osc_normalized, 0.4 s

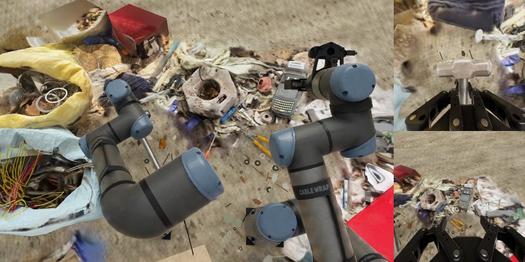R 374 -266 420, 48 0 -88, -1 -100 0, 88. L 347 307 82, -1 0 -100, 54 -84 0, 26. Camera -105 10 1211, 37 5 -93, 6 -100 -2

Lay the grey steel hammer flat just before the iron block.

[0.000, 0.000, 0.000, 0.000, 0.000, 0.000, -1.00, 0.001, -0.006, -0.006, 0.000, -0.001, -0.007, 1.00]
